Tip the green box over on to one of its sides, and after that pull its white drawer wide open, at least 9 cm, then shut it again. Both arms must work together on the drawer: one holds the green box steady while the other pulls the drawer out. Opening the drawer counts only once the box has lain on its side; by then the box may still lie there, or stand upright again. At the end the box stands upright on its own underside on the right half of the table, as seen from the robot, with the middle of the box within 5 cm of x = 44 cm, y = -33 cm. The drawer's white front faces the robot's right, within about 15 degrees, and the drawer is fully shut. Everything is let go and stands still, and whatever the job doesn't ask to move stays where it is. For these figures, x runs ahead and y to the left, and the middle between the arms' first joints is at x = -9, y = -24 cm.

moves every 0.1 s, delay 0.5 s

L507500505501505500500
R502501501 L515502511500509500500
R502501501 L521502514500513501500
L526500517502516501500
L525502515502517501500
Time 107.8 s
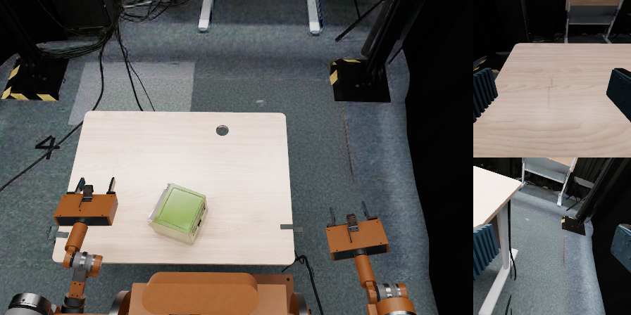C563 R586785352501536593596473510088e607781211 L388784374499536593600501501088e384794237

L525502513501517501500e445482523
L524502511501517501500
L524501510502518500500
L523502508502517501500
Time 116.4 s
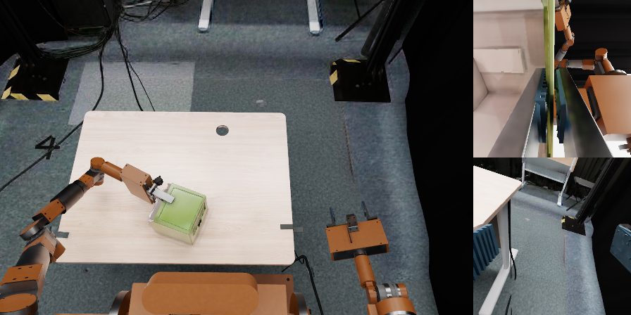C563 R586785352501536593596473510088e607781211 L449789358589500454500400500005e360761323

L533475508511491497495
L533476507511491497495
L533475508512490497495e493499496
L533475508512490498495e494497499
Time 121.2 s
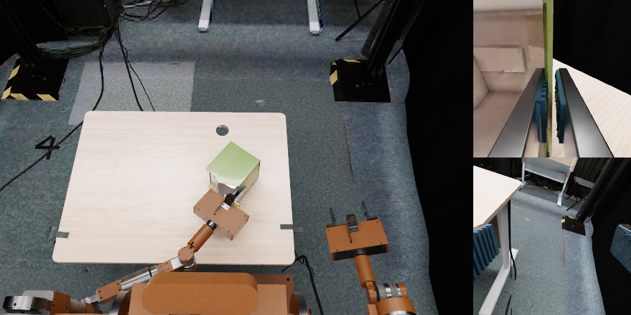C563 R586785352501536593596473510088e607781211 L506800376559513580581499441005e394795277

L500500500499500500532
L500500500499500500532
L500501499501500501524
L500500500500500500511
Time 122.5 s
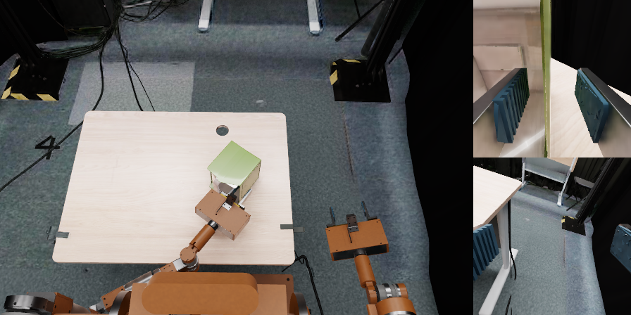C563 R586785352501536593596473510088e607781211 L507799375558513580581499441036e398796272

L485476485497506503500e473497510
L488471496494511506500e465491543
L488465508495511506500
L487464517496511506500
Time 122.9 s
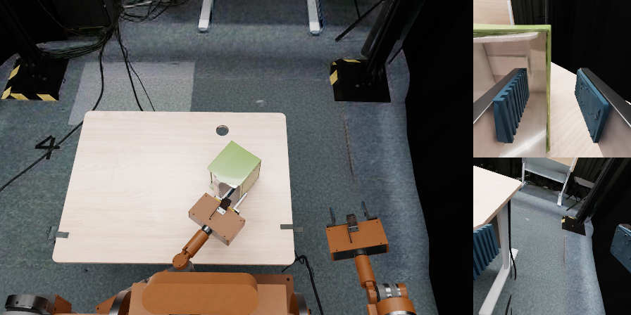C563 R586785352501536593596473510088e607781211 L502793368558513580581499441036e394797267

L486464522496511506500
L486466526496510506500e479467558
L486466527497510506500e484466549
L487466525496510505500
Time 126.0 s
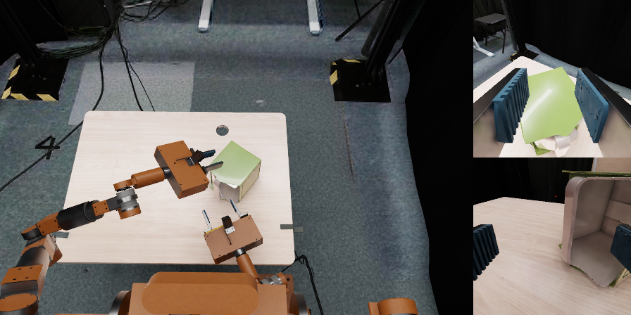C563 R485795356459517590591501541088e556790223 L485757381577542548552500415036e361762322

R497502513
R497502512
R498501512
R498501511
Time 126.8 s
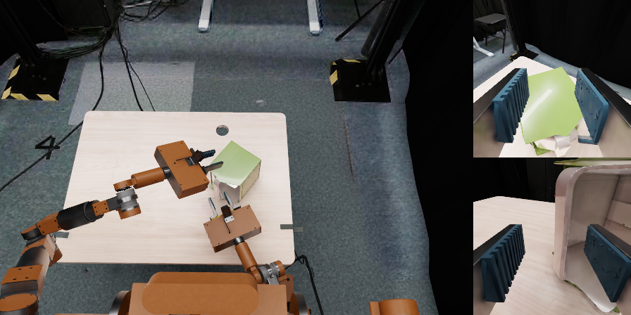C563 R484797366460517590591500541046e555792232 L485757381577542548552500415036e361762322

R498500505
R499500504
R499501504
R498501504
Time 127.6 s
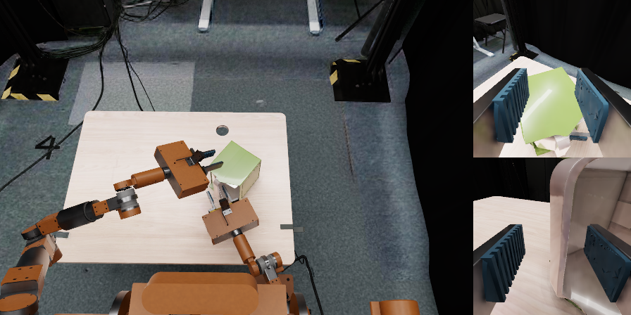C563 R482798372460517590591500541046e554793238 L485757381577542548552500415036e361762322

R498501505
R498500504
R498500504
R498501504
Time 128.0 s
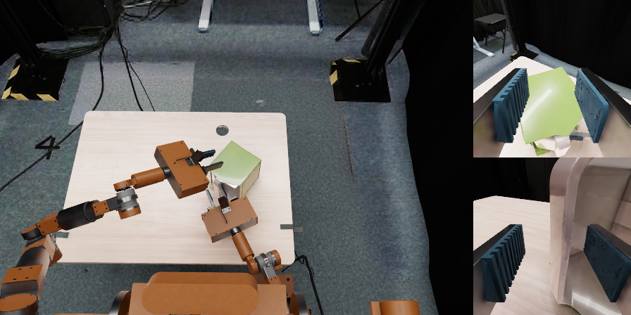C563 R482798373460517590591500541046e553793240 L485757381577542548552500415036e361762322

R499500504
R499500503
hold
hold
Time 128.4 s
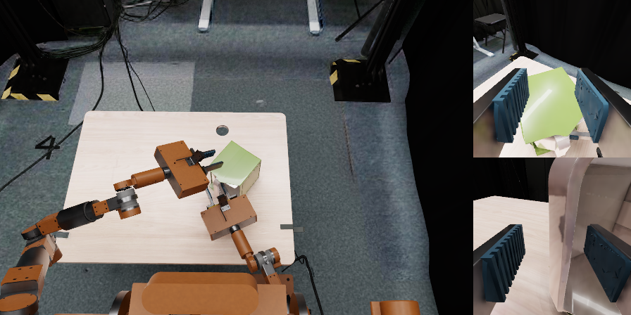C563 R481799375460517590591500541046e552793242 L485757381577542548552500415036e361762322

hold
hold
R500500500500500500460
R500500500500500500460
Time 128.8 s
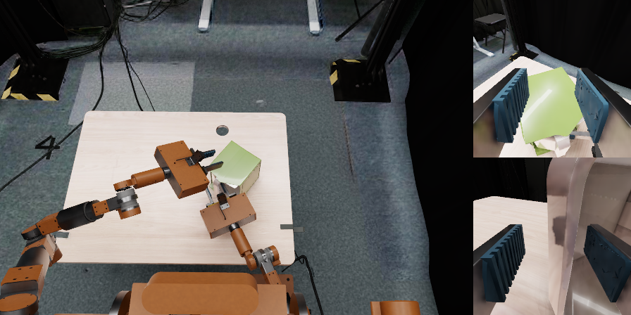C563 R480799377460517590591500541046e552793243 L485757381577542548552500415036e361762322

R500500500500500500464
R500500500500500500477
R500500500500500499486
R500500500500500500486
R500500500500500500487
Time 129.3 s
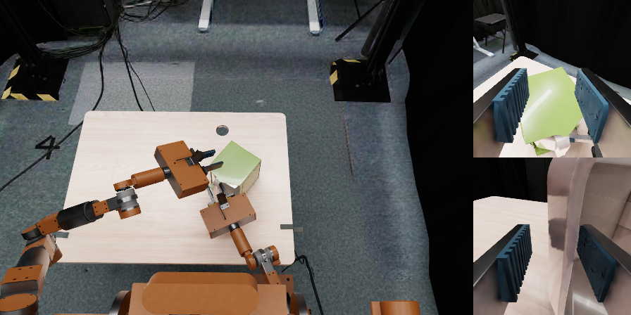C563 R480799377460517590591500541029e552793243 L485757381577542548552500415036e361762322

R504492500499499498490
R508482501499497498490
R514482502499492495490
R519484504499488491490
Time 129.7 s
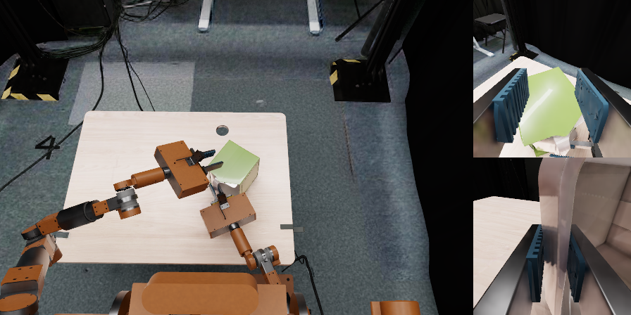C563 R480799377460517590591501541014e553793244 L485757381577542548552500415036e361762322

R521484505499487490490
R522484506499487490490
R514490504500494493490
R505495504
hold
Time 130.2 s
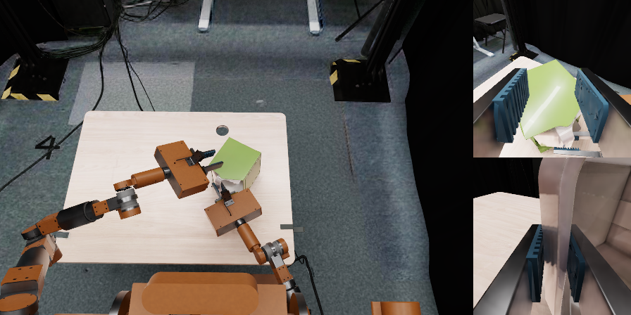C563 R484794377453524585587498549014e562796251 L485757381577542548552500415036e361762322

hold
hold
hold
R503501500500494497490 L503501501
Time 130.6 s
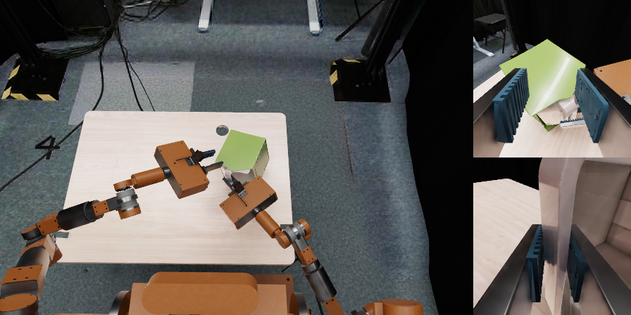C563 R492790379446531578580489559014e581797266 L485757381577542548552500415036e361762322

R505504500500488493490 L506503502
R510505503500487490490 L506504502e518516493
R511505503499486489490 L506504502e522520490
R512504504499486488490 L507504502
R512505504500486488490 L507504502
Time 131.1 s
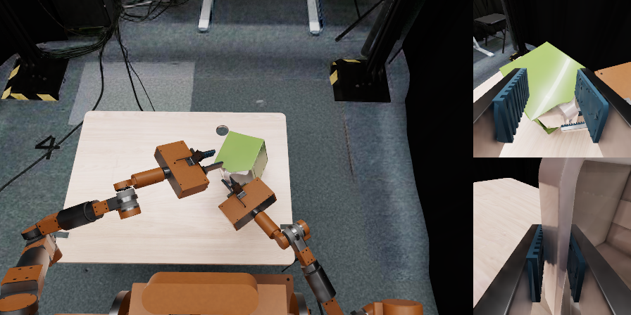C563 R491790377444532576578489562014e582796268 L485758381577542548553500415036e362763322

R511505504501486489490 L506503502e517513494
R511505504501486489490 L506503502e520515492
R512502504501486489490 L507500502
R511500504502486488490 L507497502
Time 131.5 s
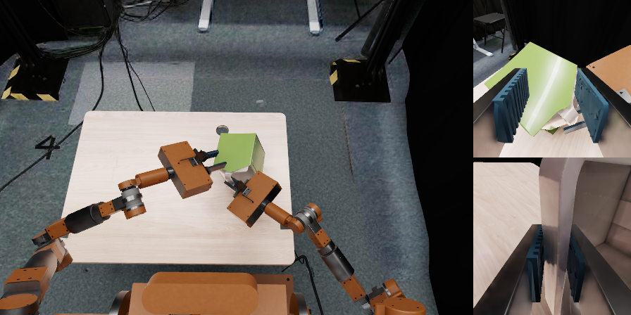C563 R494793377434542563561481577014e598790284 L488760381578542547552500415036e367768320

R511500504503486489490 L506496502
R511500503503486490490 L506496502e517507498
R511502503504487489490 L506498503e519509496
R510502504505486489490 L508497502
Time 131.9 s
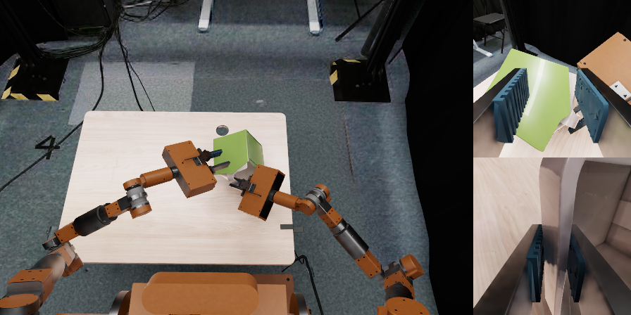C563 R498796377430554547538472588014e610781298 L490761382578542548552500415036e373772318

R510502503505486490490 L507500502
R510502503505486490490 L506501502
R510503503505486490490 L506502502e513505497
R509502503506486491490 L506502503e515506496
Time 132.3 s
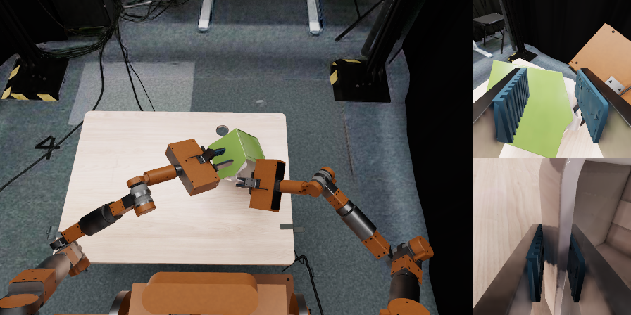C563 R502796378431564533512464593014e614772309 L493759384578542548552500415036e378773318

R509503502507486492490e496496506 L507502502
R510504502507486492490e494499504 L506504502
R509505502507487492490 L506506502
R508505502508487493490 L506506502
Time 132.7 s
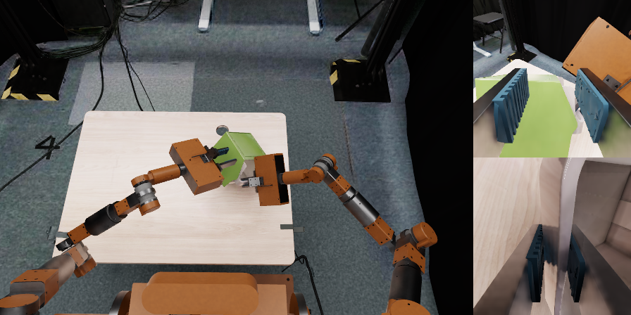C563 R507798379436573523484458589014e615765316 L496760384578542547552499415036e382774318

R509505502508486493490 L506507502
R510506502509486493490e496503500 L506507502e512506494
R510506503509486494490e496507496 L506508502e513507493
R508506502508486495490 L507509502
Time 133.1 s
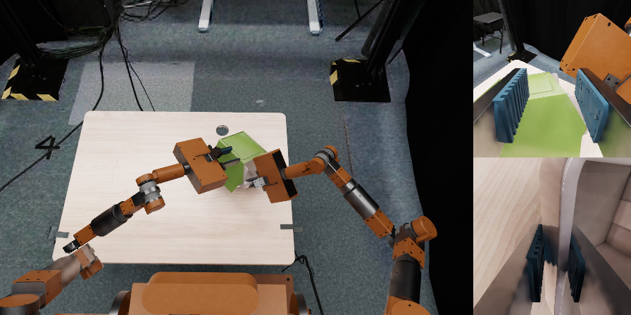C563 R512800379441579517459453578014e615762320 L498762386577542547553499415036e386776317

R509507502509487495490 L505512503
R509507502509487496490 L506512502
R506505501505493497490e498507495 L503508501
R505503501504495498490e496509494 L503507501
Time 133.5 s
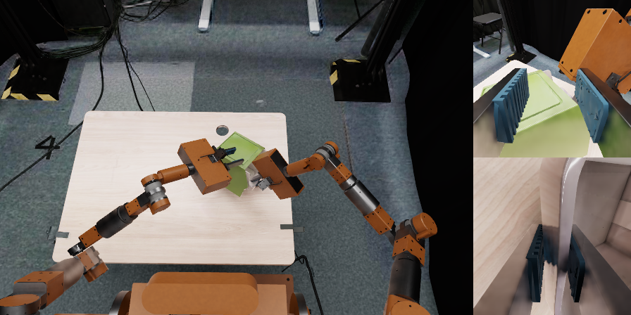C563 R516802380447583516438449559014e615761321 L501764386578542547552500415036e389777315

R505504501506492498490 L504510501e508505493
R506505501506492498490 L503511501e509506492
R504503500503495499490 L502507500
R504503500502496499490 L502506500
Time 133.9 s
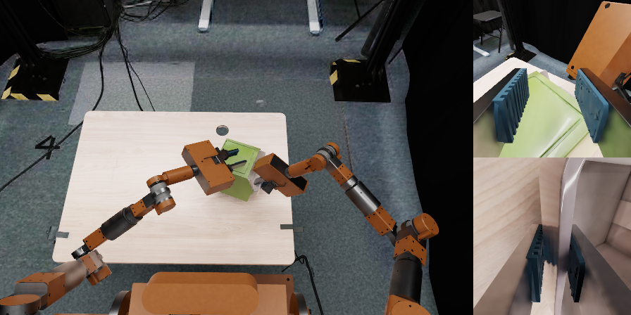C563 R519805381449585516424447538014e615761321 L503769388577542548553499415036e391779313

R504504501504495498490e497507495 L503507501
R504504501504496498490e496508494 L502508501
R502503500503496499490 L502507501
R502502500502496499490 L502506501
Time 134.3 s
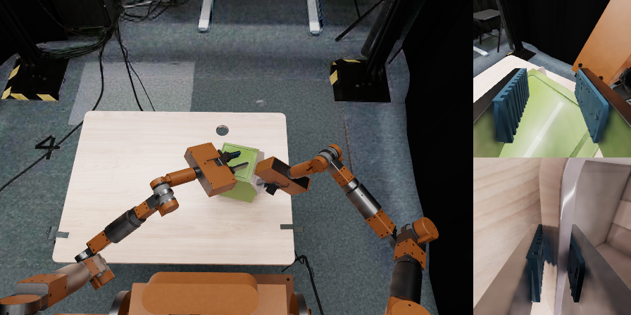C563 R521807381450585517419447525014e615763319 L504773388577542547552499415036e393781310

R503502501502497500490 L501506500
R502502501 L501503500
R503503500500500500490 L501503500
R503503500501499499490e497506496 L501504500
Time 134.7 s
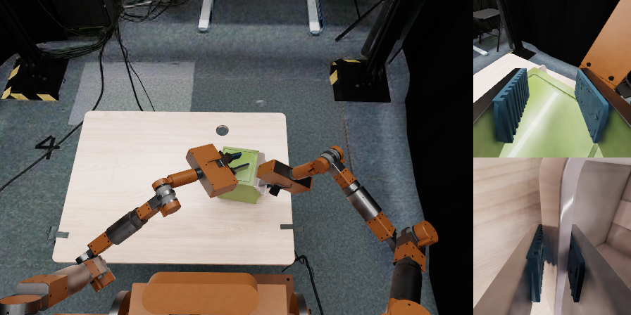C563 R523809381451585518416448515014e616764317 L505776388577542547553499415036e394782309

R504503500e497506495 L501504501
R503503500500500500490 L501504501e506502496
R503503501 L501504500e506503496
R504503500500499500490 L502504500
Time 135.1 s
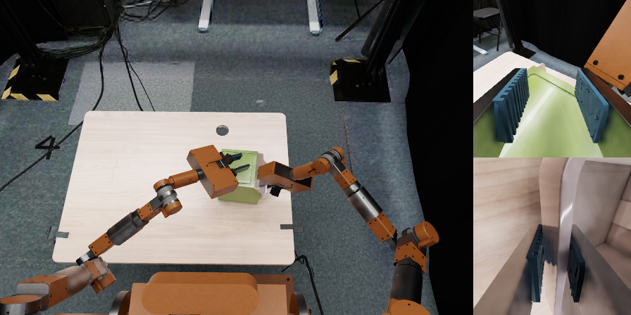C563 R523809382450585518415448510014e616765316 L506778389577542548553499415036e394782309

R504503500501499500490 L501505500
R504503501501499500490 L501504500
R504504500 L501504501
R504504500501499499490 L501504501
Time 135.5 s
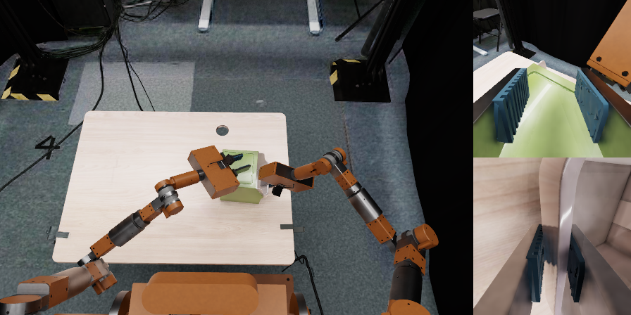C563 R525810382451585519415449507014e616766315 L506779389577542548552500415036e395783308

R504503500 L501505500
R503502501e498504497 L501503500
Re497504497
hold
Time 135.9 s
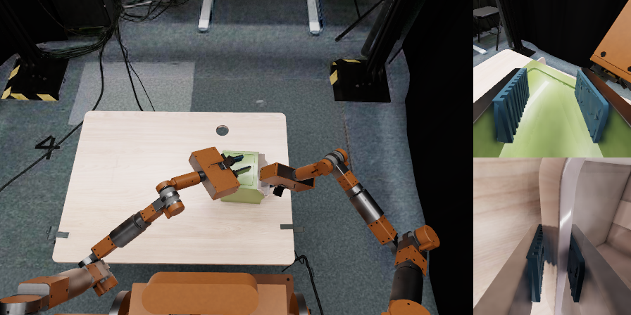C563 R525810382449584519415448504014e617766314 L507781389577542547552499415036e396783307

hold
hold
L500502500
L500504500
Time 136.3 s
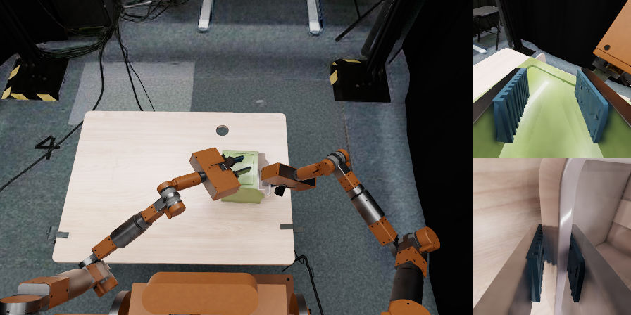C563 R526810383449584520415448503014e617767314 L507783389577542547552499415036e396784306

L500504500
L500505500
L499505500
L499505499
L500505500
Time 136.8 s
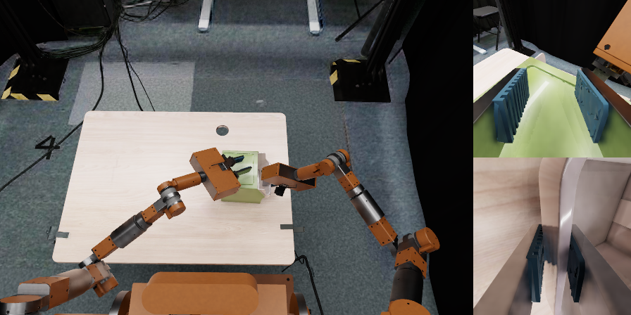C563 R526810383449584520415448503014e617767313 L507783389577542547552499415036e396784306

L500506500
L500505500
L500505500
L500505500
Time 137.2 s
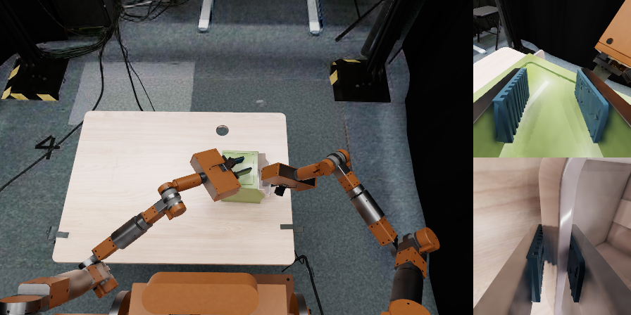C563 R526810383449584520415448503014e617767313 L508785389578542547552499415036e396784305

L500505500
L499506500
L500500500
L500500500
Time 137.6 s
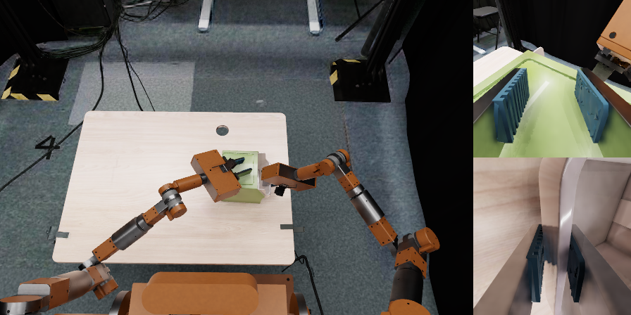C563 R526810383449584520415448503014e617767313 L508786389578541548552499415036e396785305

L499503500
hold
hold
hold
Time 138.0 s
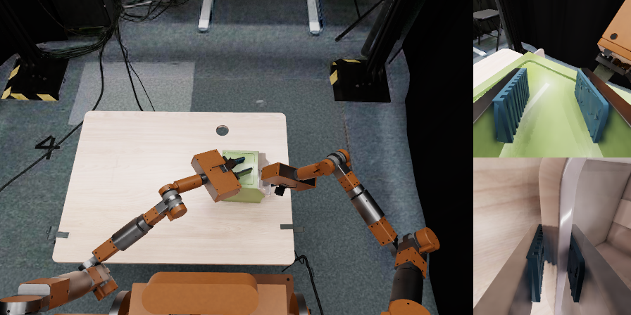C563 R526810383449584520415448503014e617767314 L508786390578539548553500415036e396785304

R506500499
R512500499
R514501500
R514501500
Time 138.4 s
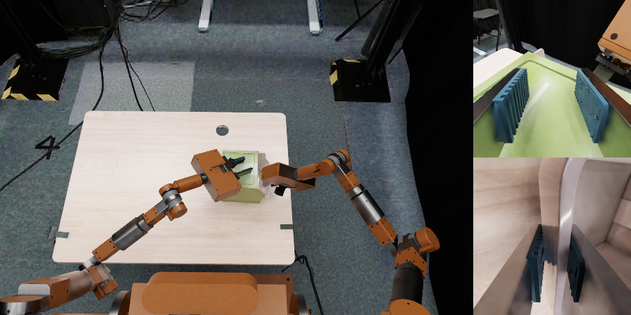C563 R526810383449584520415448503014e617767314 L508786390578540548553500415036e396785304

R511501499
R511501499
R513500500
R515500500
R515501499
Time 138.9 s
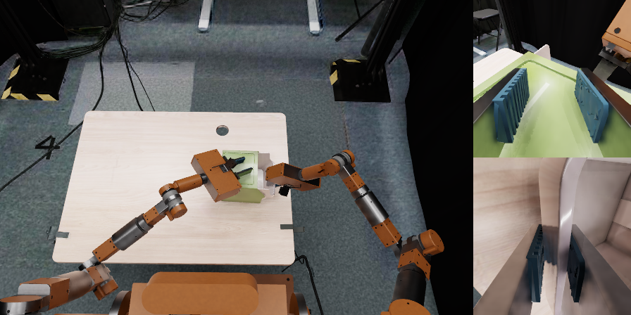C563 R531810383449584520415448503014e619767312 L508786390578540548552500415036e396785304

R514501499
R513500500
R512500500
R507501500
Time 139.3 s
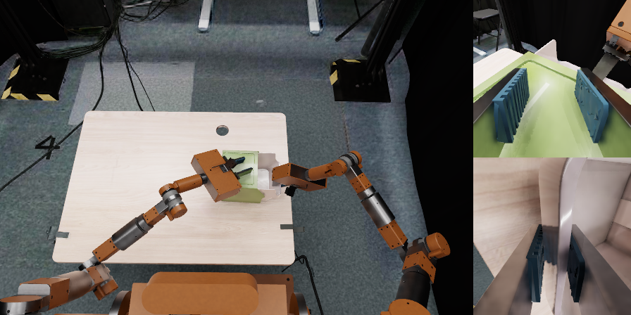C563 R536810383449584520415448503014e623766310 L508786390578540548552500415036e396785304

R506501500
R508500499
R509500499
R508500500
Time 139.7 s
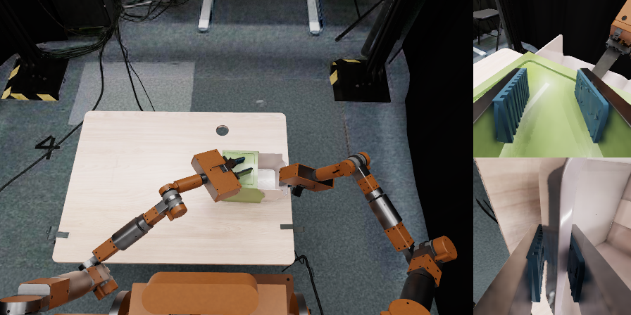C563 R541810383449584520415448503014e626766308 L508786390578540548552500415036e396785304

R507501500
R507501500
R506500500e508494499
R505501500e508494500
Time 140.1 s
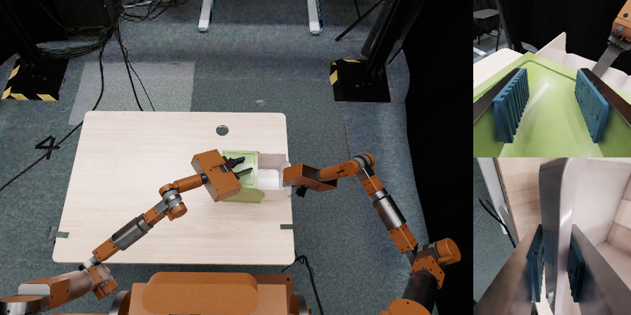C563 R544810382449584520415448503014e628765307 L508786390578540548552500415036e396785304

R506501500
R505500499
R505500499
R504501500
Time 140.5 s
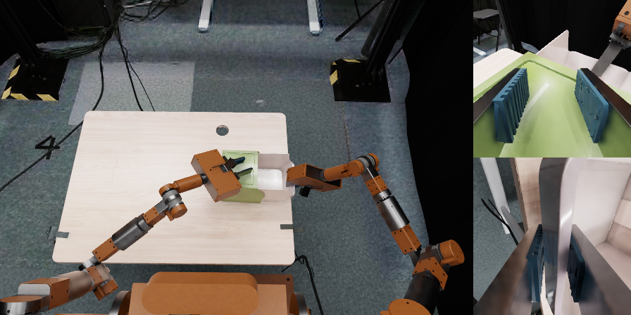C563 R547810382449584520415448502014e630765306 L508786390578540548552500415036e396785304

R504501500
R505500500
R505500500
R505501500
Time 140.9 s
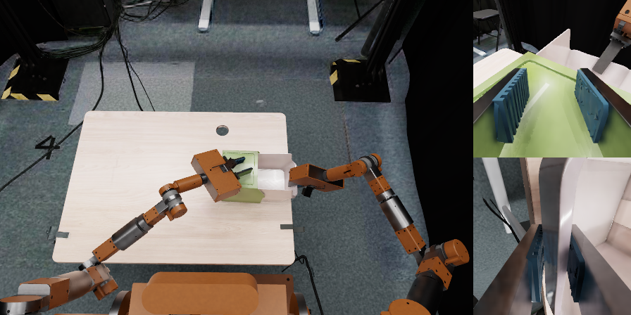C563 R549810382449584520415448502014e632763305 L508786390578540548552500415036e396785304

R505500500e507494500
R504500499e507494500
R504501499
hold
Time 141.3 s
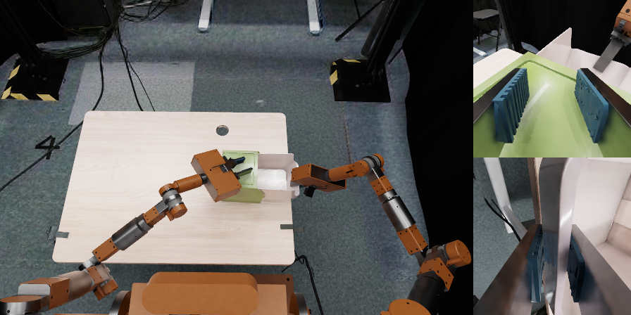C563 R551810382449584520415448502014e633763305 L508786390578540548552500415036e396785304

hold
hold
hold
hold
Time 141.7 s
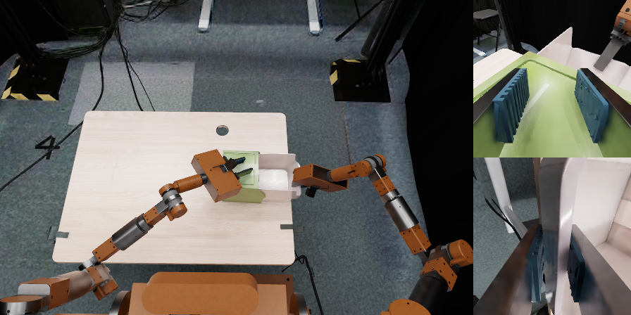C563 R552810382449584520415447502014e635761305 L508786389579539548552500415036e396785304

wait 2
R495500501
R489500501
R486501500
R486501500
R489500500
R488500500
R487501501 L500502500
R486500501
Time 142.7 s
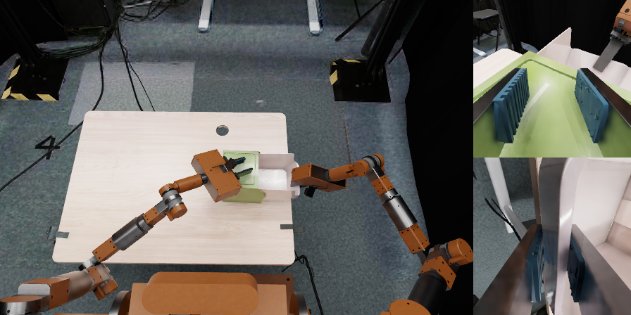C563 R550810382449584520415448502014e634762305 L508786389578539548552500415036e396785304

R486500500 L499502500
R486501500 L499502499
R487500500
R488500500 L499502500
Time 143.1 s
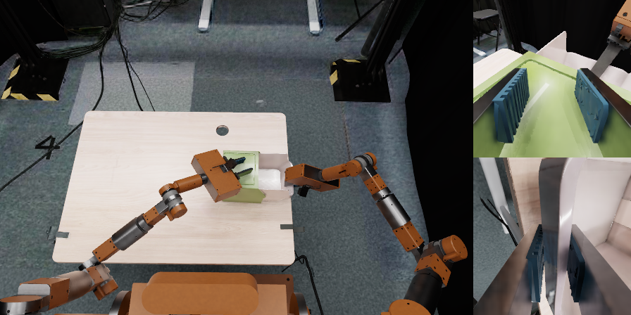C563 R545810383449584520415448502014e631762308 L508786389578539548552500415036e396785304

R493500500 L499502500
R493500500 L499502500
R492501500
R491501500e491506501 L499502500
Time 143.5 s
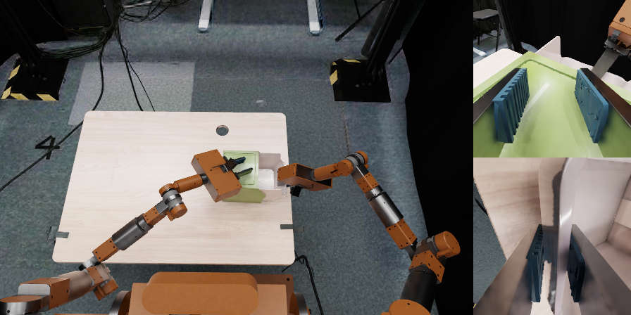C563 R539810383449584520415448502014e627763310 L508786390578540548552500415036e396785304

R492500500e491506500 L500502500
R493500500
R494500500 L499502500
R494500500 L499502499
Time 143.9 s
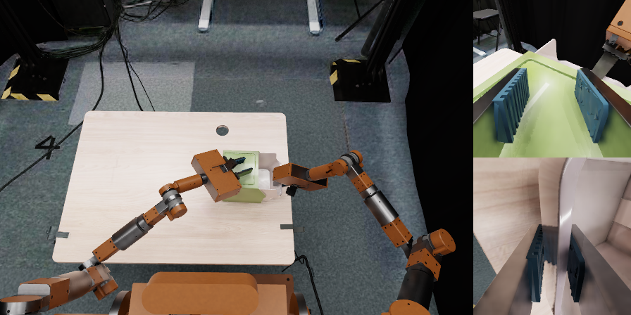C563 R535810383449584520415448502014e625764312 L508786390578540548552500415036e396785304

R495501500
R495501500
R495500500
R496500500
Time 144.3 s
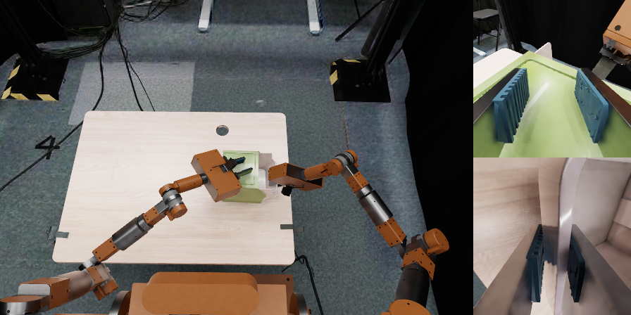C563 R532810383449584520415448502014e621765312 L508786390578540548552500415036e396785304

R497501500
R496501500e494505499
R496500500e493505499 L499502500
R495500500
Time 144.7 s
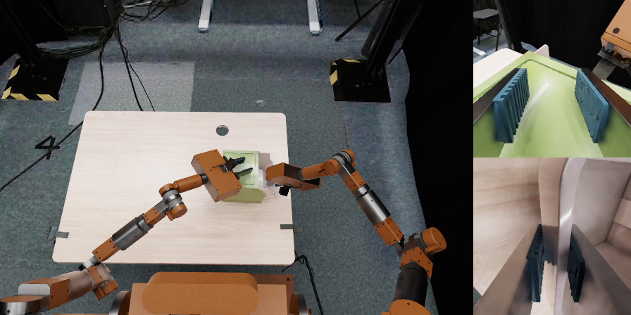C563 R530810383449584520415448502014e620765313 L508786390578540548552500415036e396785304

R496500500 L500502500
R496500500
R496501500 L499502500
R498501500 L499502500
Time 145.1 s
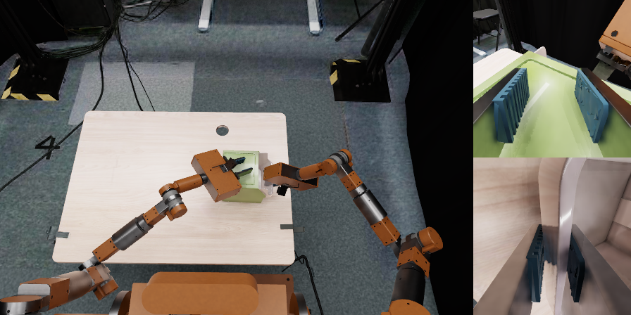C563 R528810383449584520415448502014e618766313 L508786390578540548552500415036e396785304

hold
hold
hold
hold
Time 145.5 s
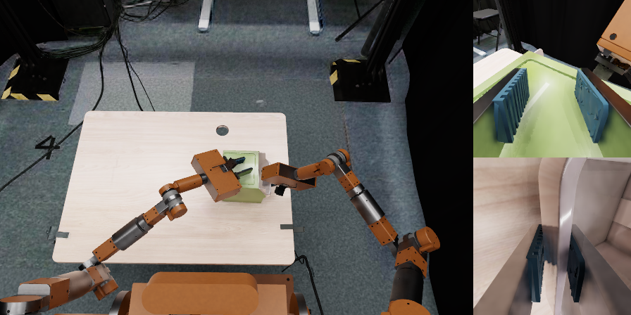C563 R526810383449584520415448502014e617767314 L508786390578540548552500415036e396785304

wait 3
R498500499 L499502500
R496500499
R495500500
R495500500
R496501500
R500500500
R500500500
